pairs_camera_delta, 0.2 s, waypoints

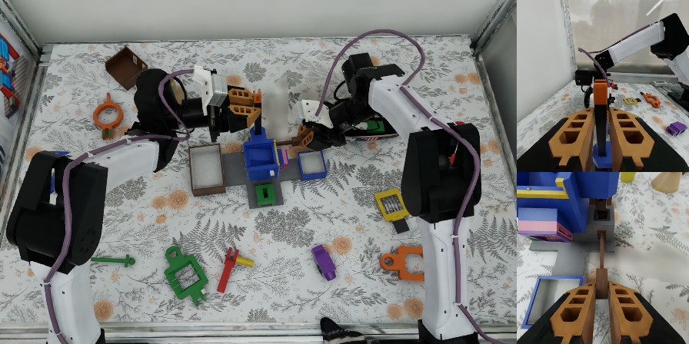R 103 -73 925, -71 39 59, -16 -90 41, 12. L -8 -124 776, 99 -12 5, 13 89 -43, 14. Camera 845, -1 -42 -91

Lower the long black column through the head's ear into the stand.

R: position x=+1 y=+2 z=-1 rotation rx=-0.9 ry=+0.5 rz=-0.5 grip=-12 | L: position x=-1 y=+1 z=+7 rotation rx=-0.7 ry=-0.4 rz=-0.3 grip=-2
